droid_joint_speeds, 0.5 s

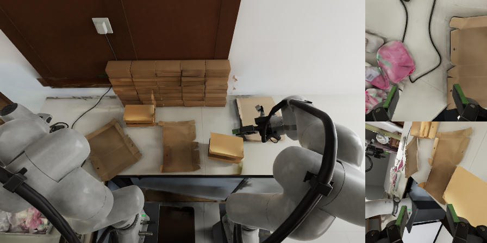R joints -5 -11 -26 -148 51 97 -70, 372 -255 254, 8 89 -45, 34 -45 -83, 67. L joints 22 -1 29 -133 1 133 15, 322 677 191, 1 2 -100, 61 -79 0, 86. Camera -110 -6 1099, 55 2 -84, 1 -100 -2

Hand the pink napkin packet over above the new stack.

[0.05, -0.05, 0.10, -0.13, 0.27, 0.09, 0.45, 0.27, 0.31, 0.63, 0.00, 0.45, -0.43, -0.03, 0.00, 0.00]
